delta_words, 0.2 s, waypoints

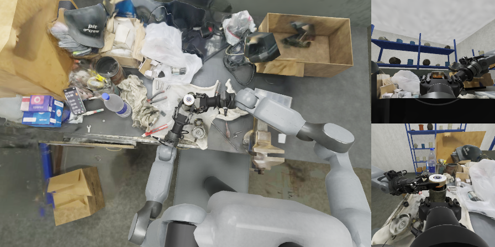R 11 981 267, -87 49 4, 5 0 100, 63. L 19 896 267, 37 -30 88, 92 0 -39, 51. Camera 1065, 0 99 17, 100 0 0

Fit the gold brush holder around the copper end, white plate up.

R right 0 tipaway 0 close 7 L left 1 away 1 tipaway 0 close 41
